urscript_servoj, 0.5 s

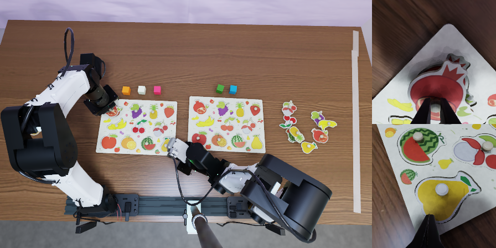R joints 53 98 17 42 -7 -7, 184 39 18, 36 70 -61, 90 -44 2, 0. L joints 5 113 73 -52 -1 -37, 343 285 34, -1 0 -100, 68 -74 -1, 11. Camera 60 0 795, 29 -1 -96, 1 -100 1
servoj([0.9281, 1.7043, 0.2901, 0.7417, -0.1203, -0.1187]) # right
rq_move(255) # right
servoj([0.0791, 1.9672, 1.2784, -0.9007, -0.0128, -0.6420]) # left
rq_move(226) # left

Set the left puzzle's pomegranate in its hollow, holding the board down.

servoj([0.9281, 1.7113, 0.2839, 0.6798, -0.1192, -0.1199]) # right
servoj([0.0682, 1.9763, 1.2751, -0.8712, -0.0113, -0.6785]) # left
rq_move(244) # left
